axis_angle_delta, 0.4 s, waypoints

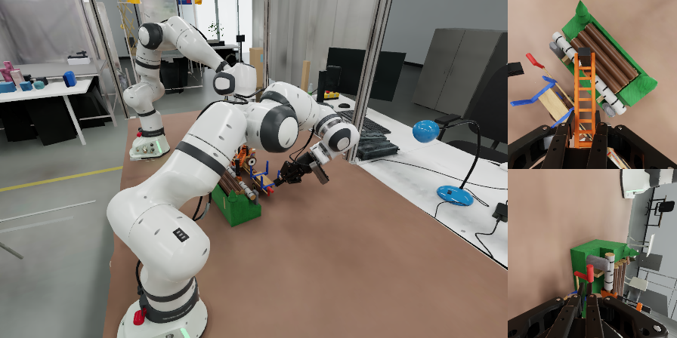R 442 -193 128, -82 15 -55, -57 -7 82, 7. L 355 -24 197, -14 -22 -96, -84 54 0, 31. Camera 53 -936 716, 30 79 -53, 93 -36 0

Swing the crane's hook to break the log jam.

right position: -1.4 -0.5 -0.6; rotation: -0.18 -0.11 0.98 0.1; gripper: 0.7
left position: 0.1 -0.2 -0.1; rotation: 0.31 0.18 0.93 0.2; gripper: 0.0
